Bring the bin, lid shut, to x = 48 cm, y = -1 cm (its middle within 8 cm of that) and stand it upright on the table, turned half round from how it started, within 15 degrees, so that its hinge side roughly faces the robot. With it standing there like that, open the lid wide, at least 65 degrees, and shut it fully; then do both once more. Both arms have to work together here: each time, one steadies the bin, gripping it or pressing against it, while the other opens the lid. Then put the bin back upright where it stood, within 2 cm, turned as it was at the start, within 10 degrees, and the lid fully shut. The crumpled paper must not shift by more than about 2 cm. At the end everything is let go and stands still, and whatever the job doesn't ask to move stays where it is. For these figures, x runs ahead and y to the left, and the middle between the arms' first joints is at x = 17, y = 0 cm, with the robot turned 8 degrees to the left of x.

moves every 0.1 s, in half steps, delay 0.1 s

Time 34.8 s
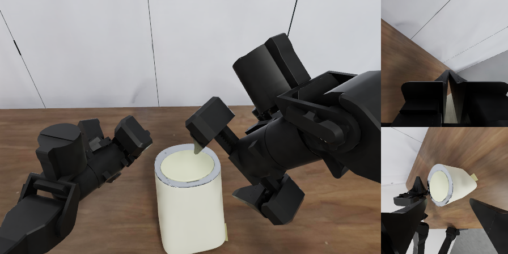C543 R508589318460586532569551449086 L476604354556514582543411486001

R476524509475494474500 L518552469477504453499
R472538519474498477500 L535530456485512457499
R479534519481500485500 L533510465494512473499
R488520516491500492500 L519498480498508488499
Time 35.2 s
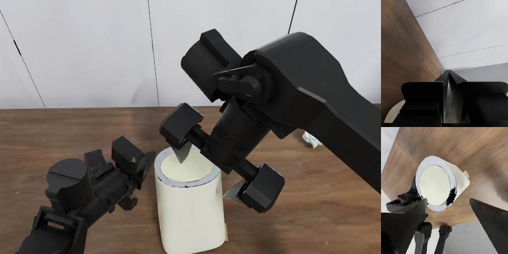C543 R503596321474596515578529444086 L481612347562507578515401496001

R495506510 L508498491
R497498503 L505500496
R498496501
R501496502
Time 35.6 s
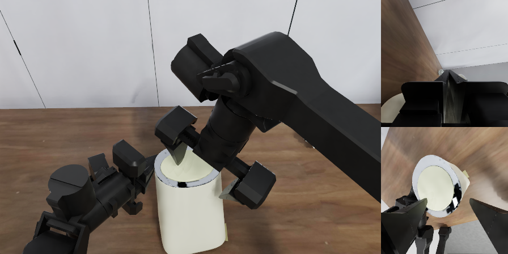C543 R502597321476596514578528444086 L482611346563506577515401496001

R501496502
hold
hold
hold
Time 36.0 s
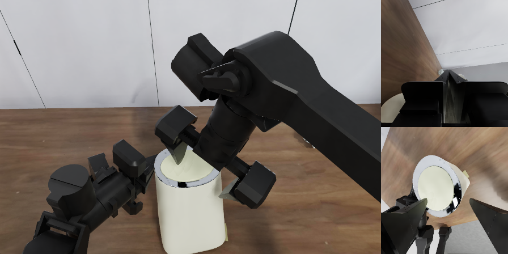C543 R502597322476596514578528444086 L482611346563506577515401496001

hold
R497504505496504501500 L501498496501500498499
R496510507492508502500 L505498494503502495500
R497512509492508502500 L506496494
R497510505492506502500 L505498494
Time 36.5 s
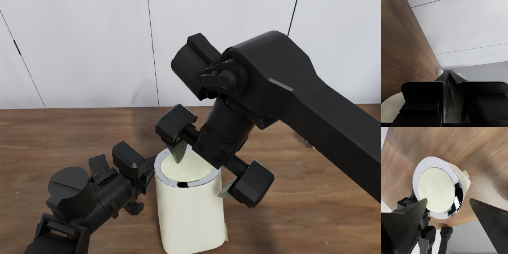C543 R502598323475596513576527441086 L483611346564504577513401494001

R494508508494506502500 L506500494501502498499
R491508511494508502500 L508500493
R490506509496506501500 L510498493
R494504508 L508498491
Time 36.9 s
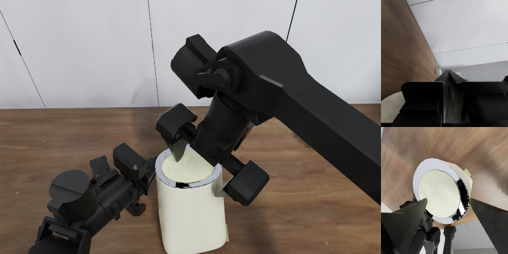C543 R501599324475596510573526436086 L484610345563502577511401494001

R494504506501492498500 L505500488
R494504508505484496500 L503500482
R495502506507476496500 L499500477
R497502505508472493500 L497500476499502502499
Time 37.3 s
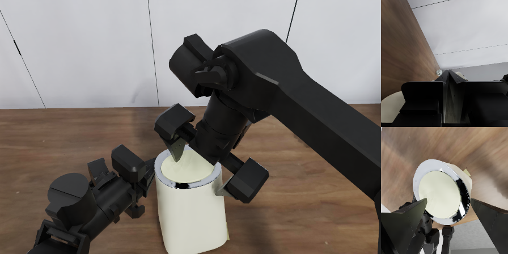C543 R501600325476597510577525441087 L482610343562502579511401494001

R498502507512464492500 L491502471
R500502506514460492500 L490502466499502502500
R499502509513456494500 L490502459499502504500
R497502511511456495500 L491500457
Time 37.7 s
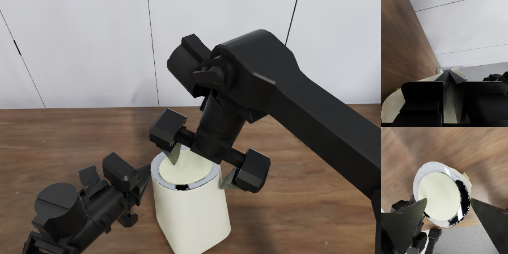C543 R502600326479597511590524464087 L479610338561504579513401495001

R495500512511454495500 L496502453501504504500
R493500511510454497500 L498502452501506504500
R490500509510454497500 L502502453501508504500
R488500508508454500500 L506502452503508503500
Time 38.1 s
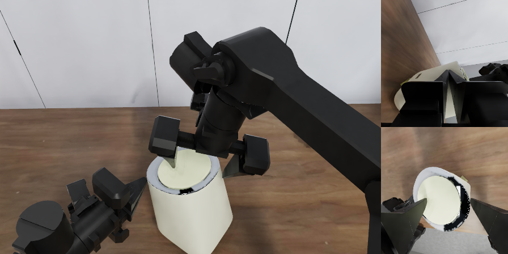C543 R502600329479597511597522495087 L477610330561505579515401495001

R485500507508454500500 L511500453505510503500
R485500505509454501500 L515502454503512503500
R482500503509454501500 L518504455503512503500
R480502502507454502500 L520502456505514503500
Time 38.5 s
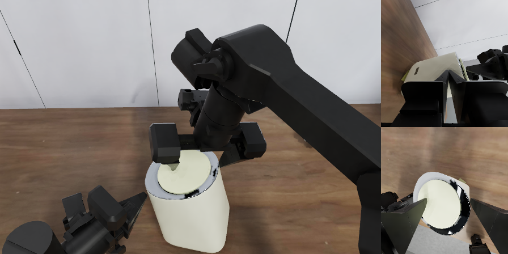C543 R501600331477597511595520526087 L478610321565504576517402491001

R479500500507454502500 L525500457505514503500
R478500496507454504500 L527502458503516503500
R477502494506452505500 L529502464503516503500
R475502493506452505500 L530502468503516503500
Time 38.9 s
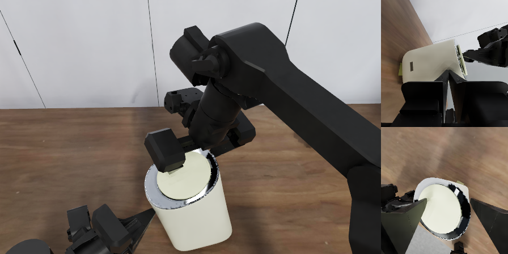C543 R498600332473596509582518555087 L483610313572503569517402486001

R474502489506452506500 L535502471503516503500
R473502487506454506500 L537502472502516506500
R474502485505454509500 L541502477500516506500
R473502481505454509500 L541502483500516506500
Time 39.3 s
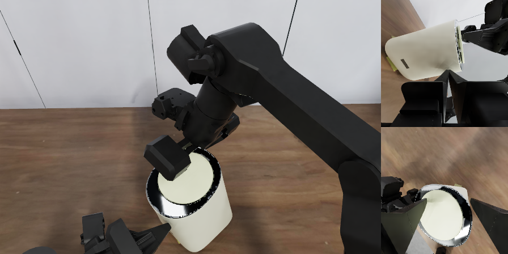C543 R493600332466594504556517581087 L492610306582505558518403482001

R477504480502460508500 L535498491501512504500
R479504479502464506500 L532500496501510504500
R487504483501474504500 L523500501501506504499
R492502486501480502500 L515498502
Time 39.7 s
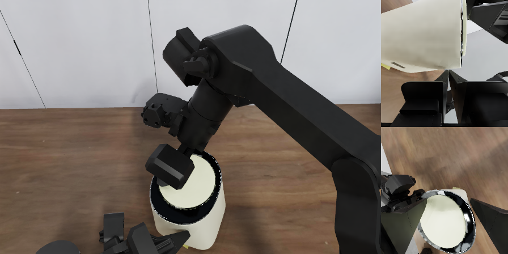C543 R489600330461592499536516592087 L498610304586507550519404480001

R494506494498490501500 L506500500
R496506499 L501500498
R497508503 L498500494
R497508505 L500500492
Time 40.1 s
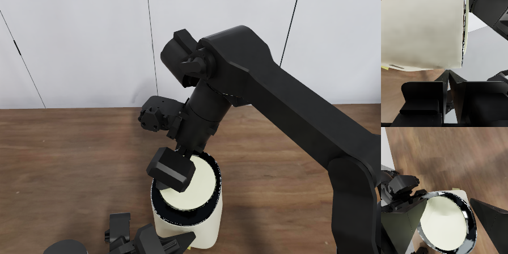C543 R488600329460592496529517594087 L500610303586507551520404480000

R497506505 L499500496
hold
hold
hold
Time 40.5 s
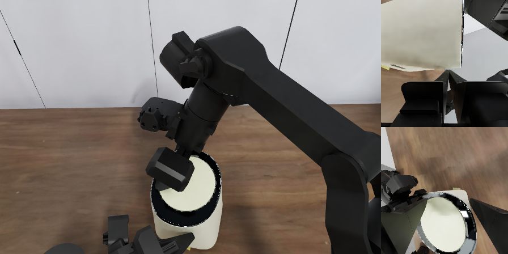C543 R488601329460592494529519594087 L499610303585507552520404480000

hold
R501492502502502501500 L500500492500502500500
R499484504507502504500 L500498485500504500500
R493478517512502507500 L503500474498508501500
R488472529516502510500 L503504468498510501500
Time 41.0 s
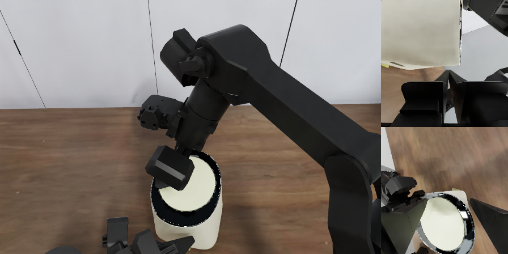C543 R487599330459591497530516594087 L499610301586507550520404480000

R501454516515518514500 L494482473
R516436499512532519500 L487456483499500502500
R526442484506540519500 L471434509501488502500
R528456477503538518500 L462428526504482499500
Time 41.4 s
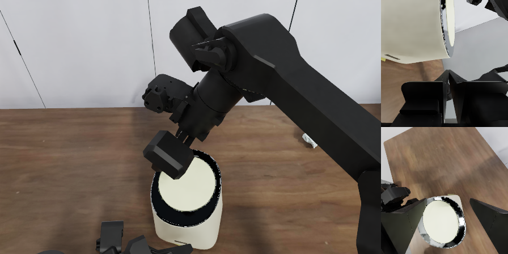C543 R489588332450585514545512589087 L497603297587509548521404481000

R531472470501538516500 L449434551502474499500
R532476467499540517500 L443446567498468501500
R537482464499542517500 L438466579490464503500
R543488462499544517500 L436482584485464505500
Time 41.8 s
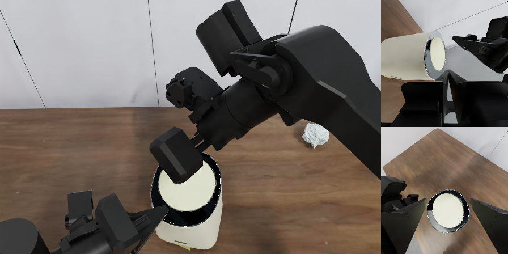C543 R495584326447580527564516575087 L488593308577509563524404485000

R548504465499548517500 L439506588475466501500
R548518466497550518500 L445522588470468499500
R544542472493552517500 L463542578462474491500
R542554479490554516500 L475556568454480487500
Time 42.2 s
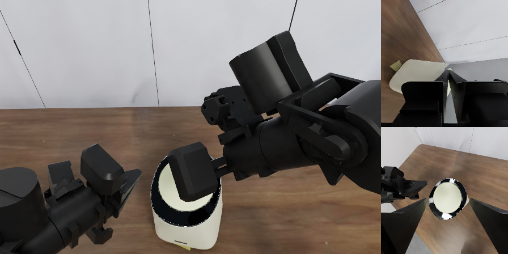C543 R504585319451575544583525550087 L476595325560522577526404508000

R522564491490550514500 L503556545451488477500
R502568501489544512500 L522546525454494472500
R485550507492526509500 L531524505468502478500
R478524509496510507500 L527506494483504486500
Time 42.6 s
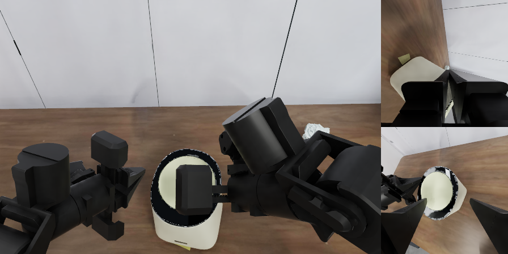C543 R508597318461575554592534519087 L477605332559537572510409539000

R482508503 L515496493496504495500
R494504500 L506498498
hold
hold
